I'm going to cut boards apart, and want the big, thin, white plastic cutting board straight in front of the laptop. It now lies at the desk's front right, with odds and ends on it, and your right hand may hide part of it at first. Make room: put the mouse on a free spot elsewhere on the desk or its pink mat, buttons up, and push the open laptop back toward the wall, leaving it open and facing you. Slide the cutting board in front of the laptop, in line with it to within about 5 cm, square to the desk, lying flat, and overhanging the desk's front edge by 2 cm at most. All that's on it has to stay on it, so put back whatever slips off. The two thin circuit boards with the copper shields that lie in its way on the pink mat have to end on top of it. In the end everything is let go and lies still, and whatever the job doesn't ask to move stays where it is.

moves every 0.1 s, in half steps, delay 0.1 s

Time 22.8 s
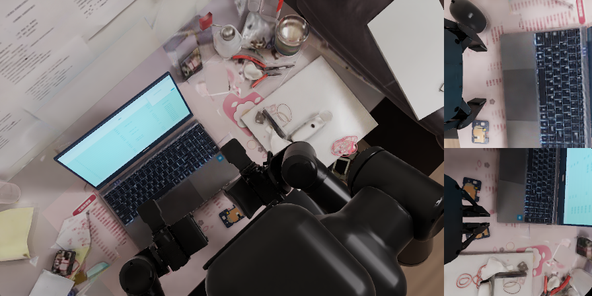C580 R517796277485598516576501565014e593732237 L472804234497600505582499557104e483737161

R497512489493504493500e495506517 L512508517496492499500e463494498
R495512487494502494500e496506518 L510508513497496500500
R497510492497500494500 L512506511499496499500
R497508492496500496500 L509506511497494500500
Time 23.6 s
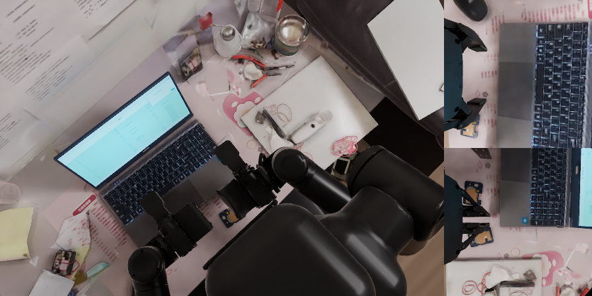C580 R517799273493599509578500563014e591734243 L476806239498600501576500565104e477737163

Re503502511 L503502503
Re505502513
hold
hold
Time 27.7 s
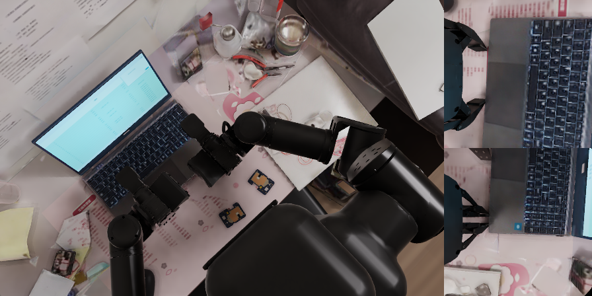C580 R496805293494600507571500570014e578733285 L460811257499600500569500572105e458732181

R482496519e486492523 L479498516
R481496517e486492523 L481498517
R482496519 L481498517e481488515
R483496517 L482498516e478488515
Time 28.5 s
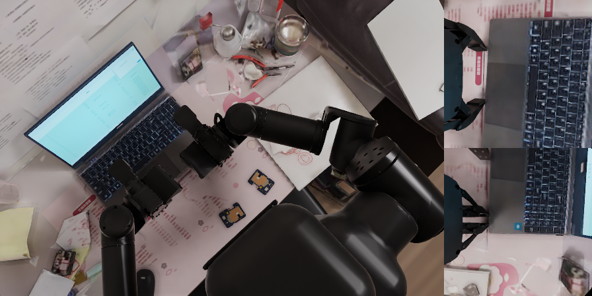C580 R491805298494600507571500570014e572731289 L455811262500600500569500572105e454730186

R482496516e486490520 L479498516
R482496516e486490523 L479496516
R503474497 L501474496
R525454477 L524452475
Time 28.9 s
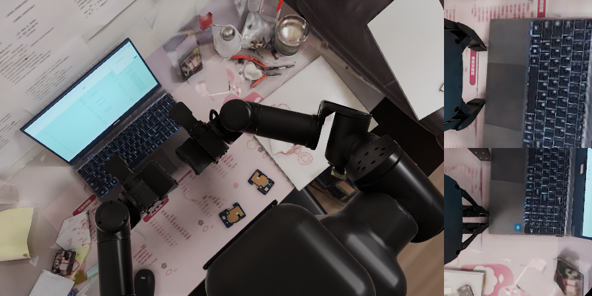C580 R489804300493600507571500570014e571731291 L453810264499600500569501573105e453729188

R521470478 L524468481e492500465
R511494491 L511492494e490496487
hold
hold
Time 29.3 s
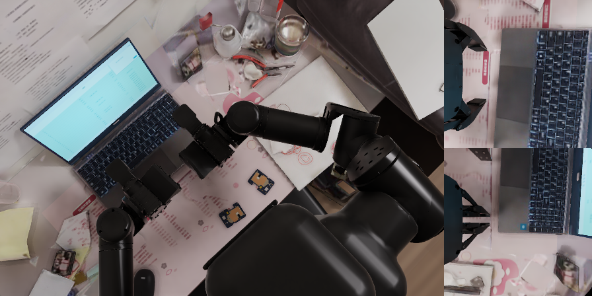C580 R492799297493599507571500570014e575731291 L456805261499600501568500573105e452729183

hold
R527498487500496500523 L493494487
R552496472500494500523 L484486473
R567498462499494499516 L478484465
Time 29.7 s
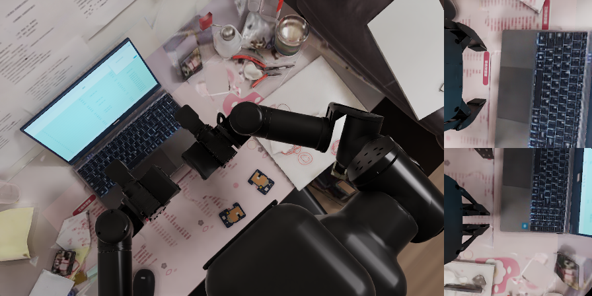C580 R495798295492599508570500571025e578731290 L455804259499600501569500573105e451729181

R567498459499494499528 L479484466
R566498460499494499524e565482501 L481486468
R566496460499494499516e567478506 L482486469e470478468
R546498469499494499505 L490490479e471478478
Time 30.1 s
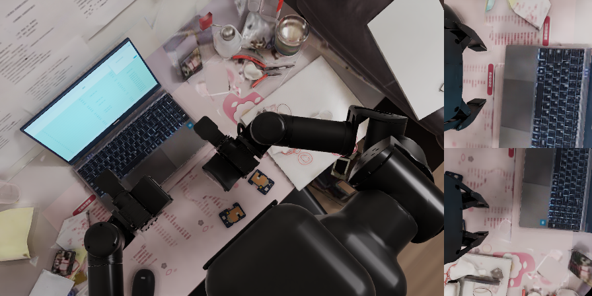C580 R509797288493599507567500574058e592728289 L450801252499600501568500573105e448726174

R546500466499494499511 L487490479
R556498465499494499510 L487486473
R567498459499492499507 L479486466
R545498474 L490490479
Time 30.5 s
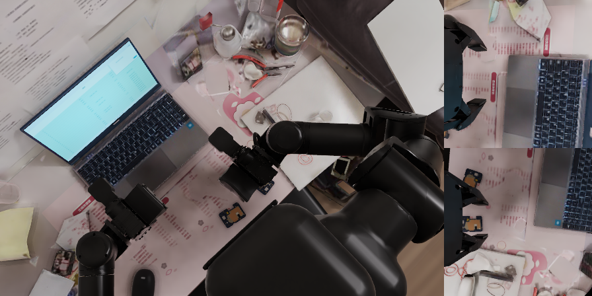C580 R520797281493600507564499577067e602724289 L446798246499600501568500573105e443722169

R545498471497496500500e538474506 L490490479e476476479
R553496468499496501500e548466507 L485486472e471468472
R567496459500492497500 L477484467
R542498468497494497500 L478480462
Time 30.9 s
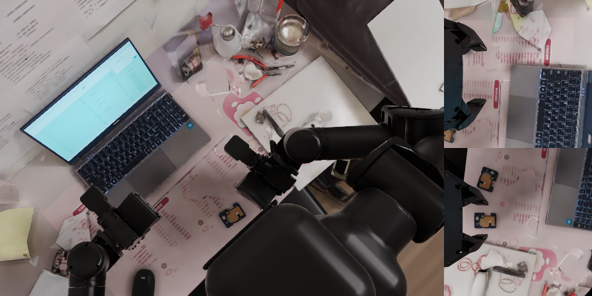C580 R530796276493600507561499579068e610720289 L443796241499600501568500573105e439717163

R515500484 L474478452
R503500497 L469476448
L471476450
L472478457
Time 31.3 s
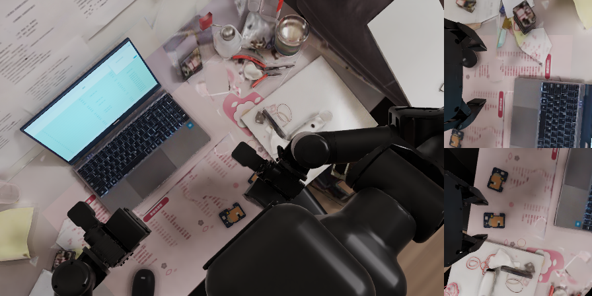C580 R532796274493600505560500580068e613718289 L438792232499600501568500573105e436712156

L478482462e482460469
L484486471e485464475
L491492483
L493492487
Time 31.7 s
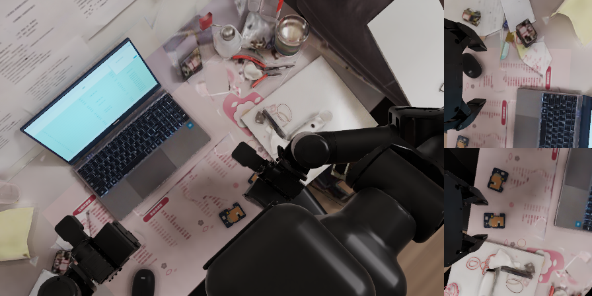C580 R532796274493600505560500580068e613718289 L433789225499600501568500573105e434705149

L493492485
L491492483
L495494487
L494494489
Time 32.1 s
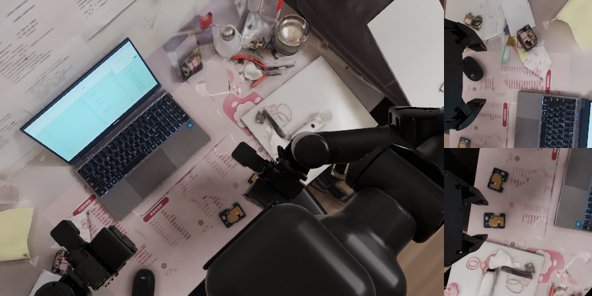C580 R532796274493600505560500580068e613718289 L432787222499600501568500573105e433702147

Re497494511 L494496489
Re499494513 L494496489
L494494489
L497496494
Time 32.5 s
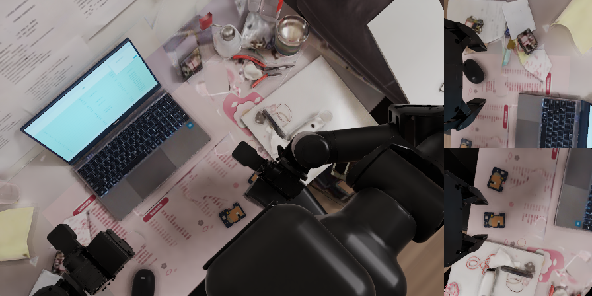C580 R532796275493600505561500580068e613717290 L430786220499600501568500573105e432700146

hold
hold
hold
hold
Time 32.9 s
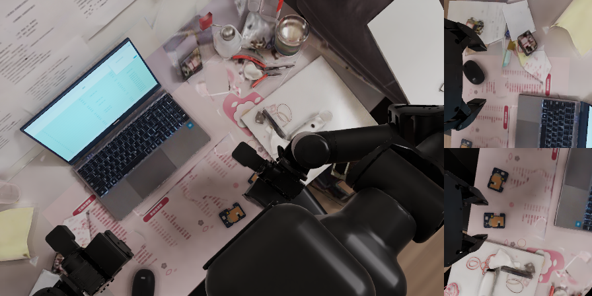C580 R532796274493600505560500580068e612717290 L430786220499600501568500573105e432700145

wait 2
R493528504500502500500
R487556510500504500500
R492552506
R499536501
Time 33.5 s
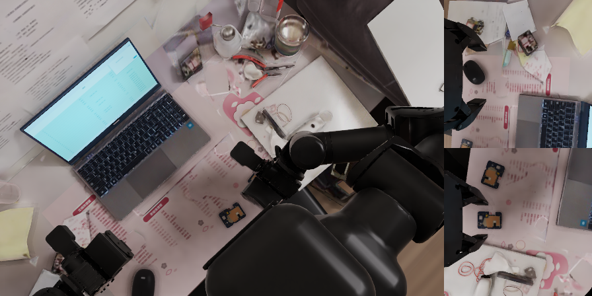C580 R530804276493600505562500579068e610719289 L430786220499600501568500573105e432700145

R499522499
R500516500
R499506499500500500490
R499502499500500500490
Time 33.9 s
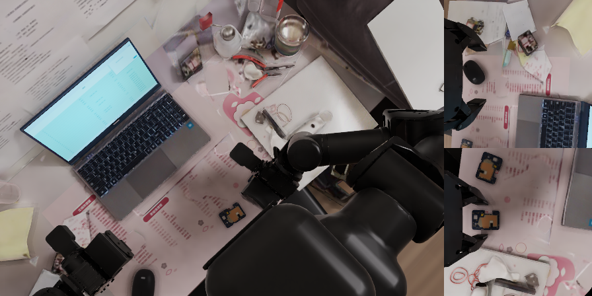C580 R531807276493600505562500579067e609720288 L430786220499600501568500573105e432700145

R499500499500500500475
R499498499500500500480
R500476503500500500477
R503456506500500500482
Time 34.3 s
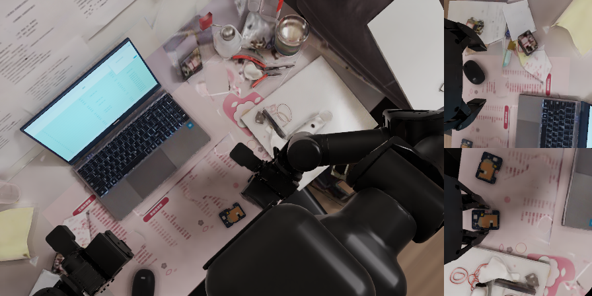C580 R530805275493600505562501579049e610719289 L430786220499600501568500573105e432700145

R509446520501500501482
R515446528503500500483
R512468522
R504490510
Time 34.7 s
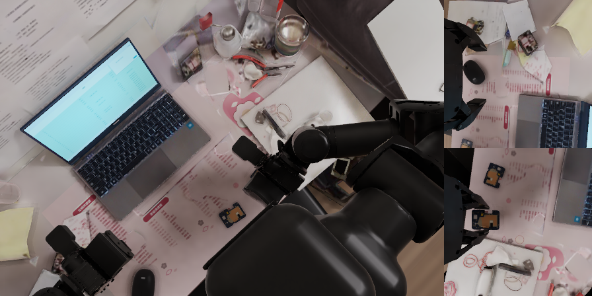C580 R532795279493600506562500579049e612716292 L430786220499600501568500573105e432700145

hold
hold
hold
R510496527500486500490
R519492549500472500490
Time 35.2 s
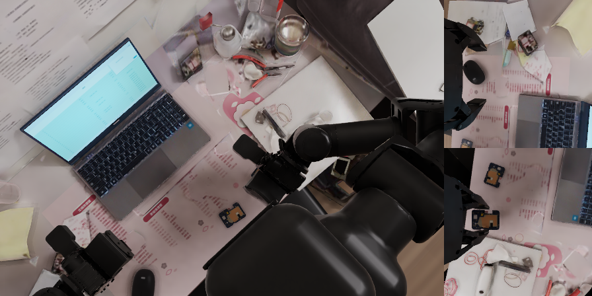C580 R533795279493600504558501581049e613713295 L430786220499600501568500573105e432700145

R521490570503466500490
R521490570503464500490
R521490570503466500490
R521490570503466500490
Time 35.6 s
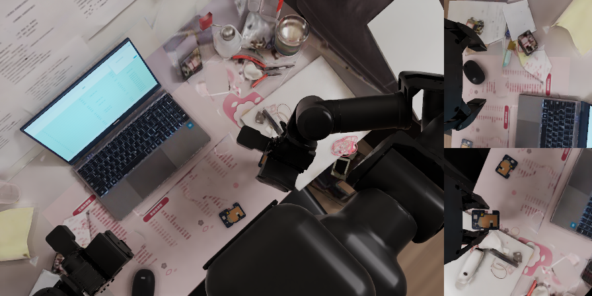C580 R538794291492600501535502594049e613705304 L430786220499600501568500573105e432700145

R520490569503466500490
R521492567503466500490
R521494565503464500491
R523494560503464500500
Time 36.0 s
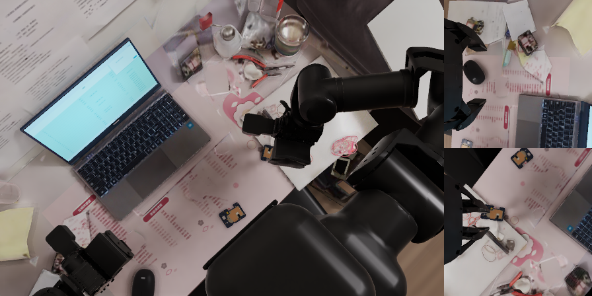C580 R543793305491600500510501600032e613697310 L430786220499600501568500573105e432700145

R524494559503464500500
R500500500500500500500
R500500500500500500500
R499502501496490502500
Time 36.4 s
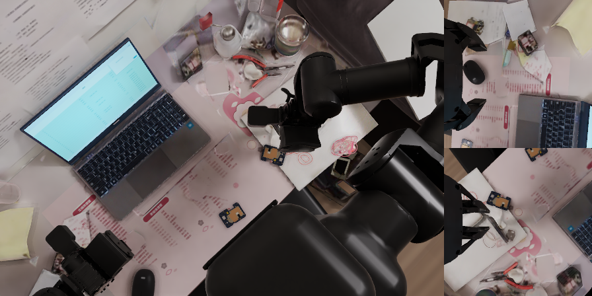C580 R545792310491600500499500600032e613692313 L430786220499600501568500573105e432700145

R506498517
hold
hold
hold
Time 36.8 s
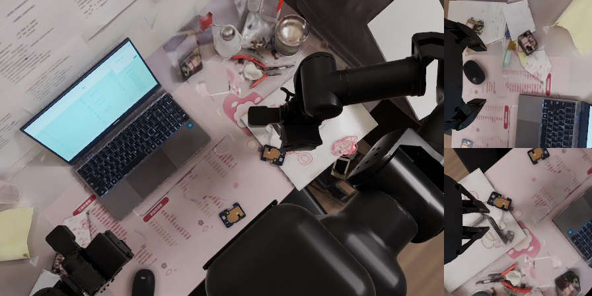C580 R545792311491600500496500600032e613692314 L430786220499600501568500573105e432700145

hold
R496502490500484497540
R493502485501468493540
R488500478501464493533
R485500478501464493514
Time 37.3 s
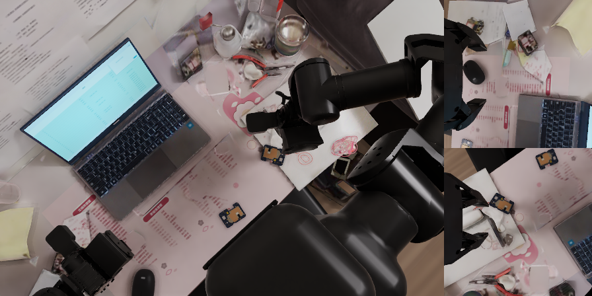C580 R545792310494600500482499598065e611693314 L430786220499600501568500573105e432700145

R488500478501462493508
R487500476501462493500
R490502479503462491506
R487502479503462491500
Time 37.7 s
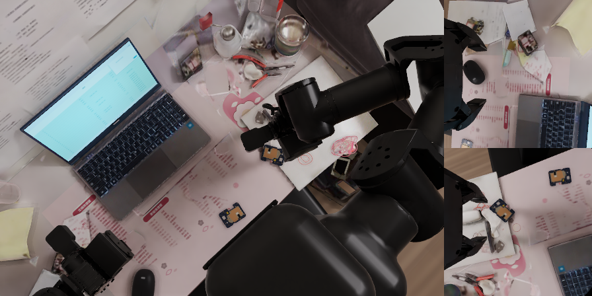C580 R543793306501600500454500589078e604694318 L430786220499600501568500573105e432700145

R490500479503462491506
R490500479501462493500
R490502482500462492500
R490502482503462491500
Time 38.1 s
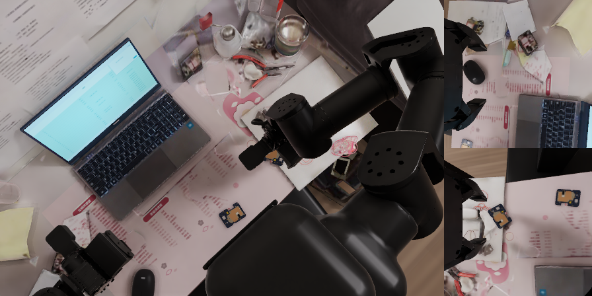C580 R541793302506600502434503575083e597694321 L430786220499600501568500573105e432700145

R490500485503462491500
R493500482501460490500
R490500487504464493500
R491502489503470494500
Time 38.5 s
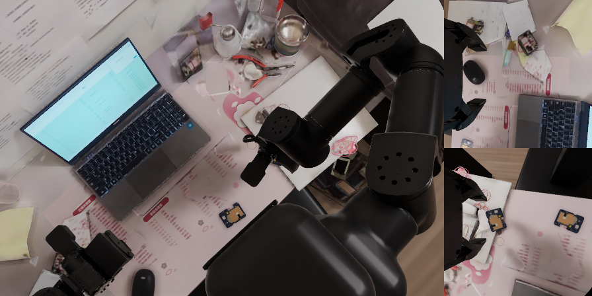C580 R539793298512599507415507552084e587692326 L430786220499600501568500573105e432700145

R494502489501476496500
R494500492503476494500
R496500490501476493500
R493502490503474494500
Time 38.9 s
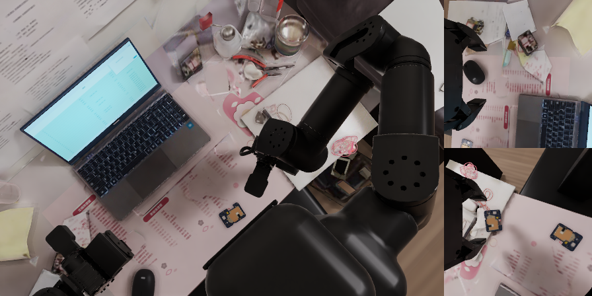C580 R538793296515598509408510537084e579691327 L430786220499600501568500573105e432700145

R496502496503484497500
Re500502500
Re508504497
hold
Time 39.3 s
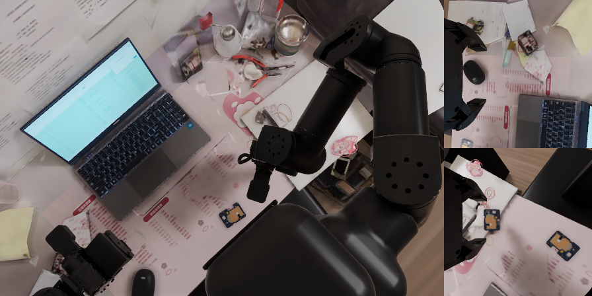C580 R537793295515598512405511530084e576690328 L430786220499600501568500573105e432700145

hold
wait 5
R502530504497502497500
R504558507494504494500
R506542506496504496500
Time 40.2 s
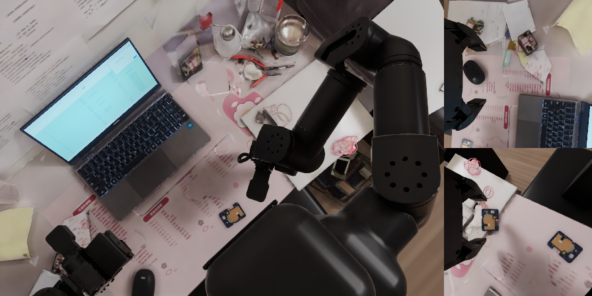C580 R538797296516598510406513531084e576692327 L430786220499600501568500573105e432700145

R504526501
R501524501
R503520500
R501514499
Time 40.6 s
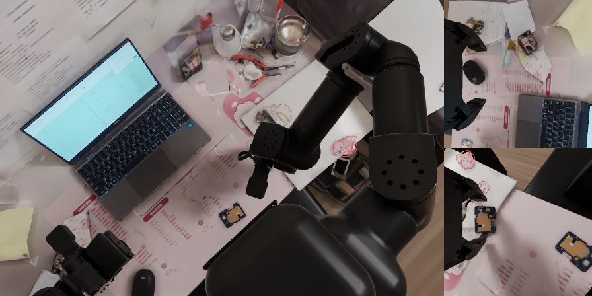C580 R539804297518598509406514532084e576695326 L430786220499600501568500573105e432700145

R500508497500498500474
R500504497500500500474
R497500497500500500481
R500500497500500500491
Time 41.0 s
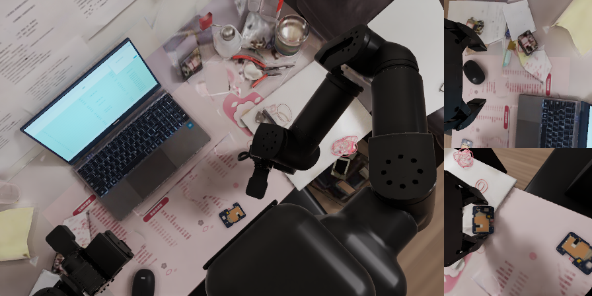C580 R539805297518598508406514532067e576695326 L430786220499600501568500573105e432700145

R500502497500500500491
R500502497500500500491
R500478500
R503454503
R502442513
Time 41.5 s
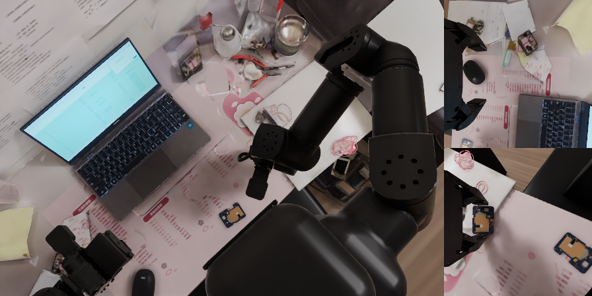C580 R539801296518598508406515532067e577694327 L430786220499600501568500573105e432700145

R502442518
R500464514
R499486507
R503498503
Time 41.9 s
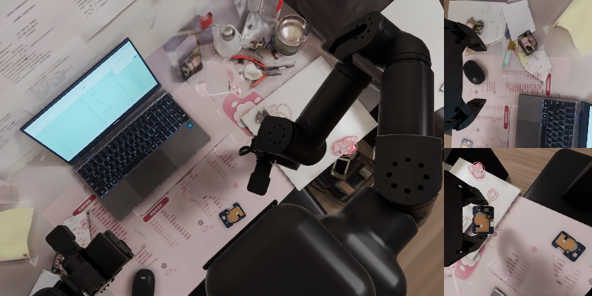C580 R539794298517598508406514532067e580688328 L430786220499600501568500573105e432700145

hold
hold
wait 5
R509498522499506504490
R519498546496512507490
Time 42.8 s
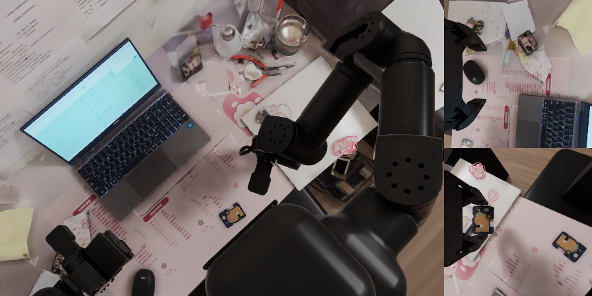C580 R541794299517598507406514532067e583687328 L430786220499600501568500573105e432700145

R523498566496518510490
R521496573497520511490
R523496572497522511490
R523498572497522511490
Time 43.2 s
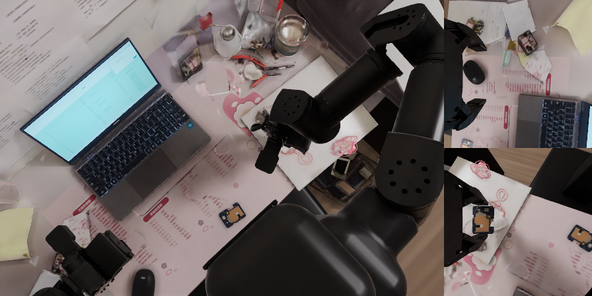C580 R545793310511599502410509542067e595681327 L430786220499600501568500573105e432700145

R524500573499518510490
R524500576499516510490
R524502573497516509490
R524504576499518510490
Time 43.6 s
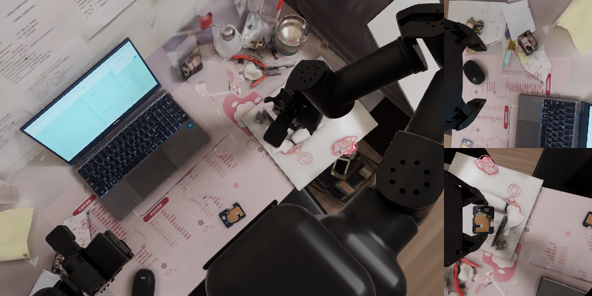C580 R551794325504600497416505554067e606676324 L430786220499600501568500573105e432700145

R523510574497520511490
R526516572496520510490
R521526562500512506490
R521536550
